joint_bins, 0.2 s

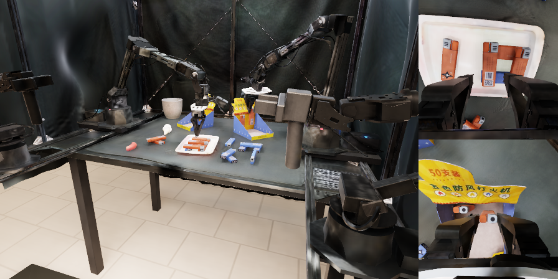R joints -31 -6 36 -6 39 16, 198 -168 105, 24 26 -94, 72 -69 -1, 25. L joints -11 32 -13 0 70 -28, -104 -7 65, -1 -1 -100, -96 -27 1, 42. Camera -979 -378 350, 89 33 -32, 35 -94 0

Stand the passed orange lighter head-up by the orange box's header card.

127 131 128 128 125 128 0 128 128 130 128 125 128 173
